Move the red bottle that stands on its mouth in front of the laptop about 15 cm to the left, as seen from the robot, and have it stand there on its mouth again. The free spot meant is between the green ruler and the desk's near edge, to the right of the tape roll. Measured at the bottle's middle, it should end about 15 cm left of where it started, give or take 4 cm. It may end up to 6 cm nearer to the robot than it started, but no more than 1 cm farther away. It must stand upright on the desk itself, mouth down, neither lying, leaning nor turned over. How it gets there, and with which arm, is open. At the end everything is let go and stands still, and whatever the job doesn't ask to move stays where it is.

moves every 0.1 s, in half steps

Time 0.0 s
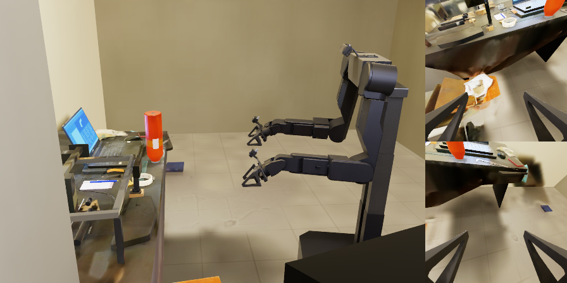C520 R552679753418553521516486598099e669657742 L534678619414552503513515598099e650656597

B504497498
B509495499
B513492500
B516490500
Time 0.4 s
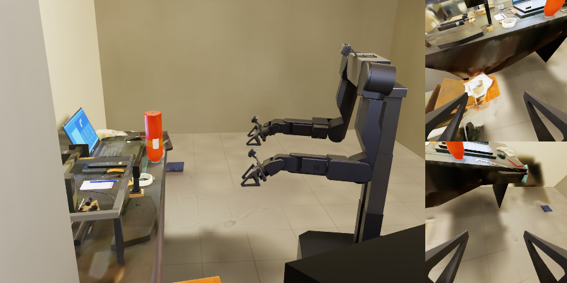C520 R551679754418553521516486598099e668657743 L532678620414552503513515598099e649656598

B517489500
B517488500
B517488500
B517488500
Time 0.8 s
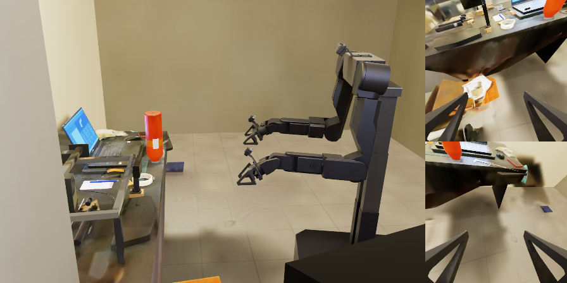C520 R547679757418553521516486598099e664657746 L529678623414552503513515598099e645656601

B518489500
B518489500
B518489500
B517489500
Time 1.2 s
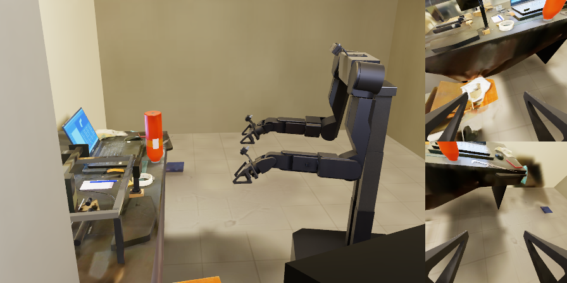C520 R543679760418553521516486598099e660657750 L524678627414552503513515598099e641656604

B517488500
B517488500
B517488500
B517488500
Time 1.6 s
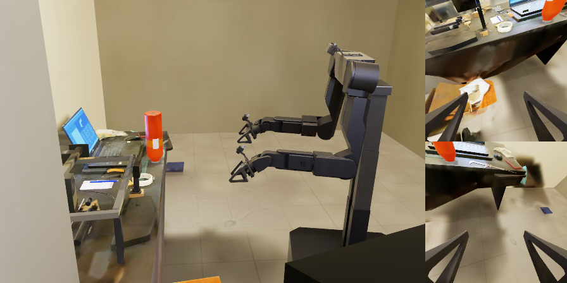C520 R539679763418553521516486598099e656657753 L521678630414552503513515598099e637656608

B517489500
B517489500
B518489500
B518489500
